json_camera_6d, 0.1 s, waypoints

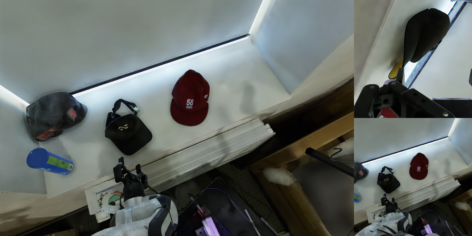R -188 173 792, -28 -67 69, -57 -46 -68, 88. Camera 900, 0 -40 -92
{"arm": {"position": [-0.188, 0.173, 0.792], "rotation": [-0.772, 0.581, 0.256, -0.571, -0.458, -0.682], "gripper": 0.088}}

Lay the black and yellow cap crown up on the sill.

{"done": true}
